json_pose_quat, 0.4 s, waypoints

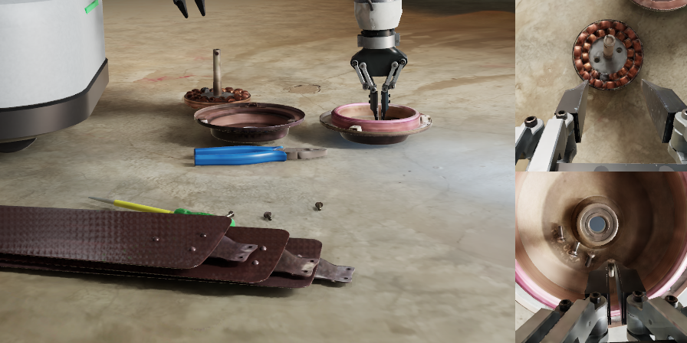R 528 -129 41, 7 4 -100, 97 -25 6, 7. L 217 157 196, 30 -30 -90, -70 -71 0, 45. Camera 228 -1454 363, 7 95 -29, 100 -7 0
{"right": {"position": [0.528, -0.129, 0.041], "rotation": [0.006, 0.791, 0.611, 0.040], "gripper": 0.007}, "left": {"position": [0.217, 0.157, 0.196], "rotation": [0.084, 0.902, -0.372, 0.203], "gripper": 0.045}}

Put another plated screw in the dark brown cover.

{"right": {"position": [0.529, -0.131, 0.033], "rotation": [0.009, 0.785, 0.618, 0.039], "gripper": 0.000}, "left": {"position": [0.216, 0.158, 0.196], "rotation": [0.082, 0.904, -0.368, 0.203], "gripper": 0.046}}
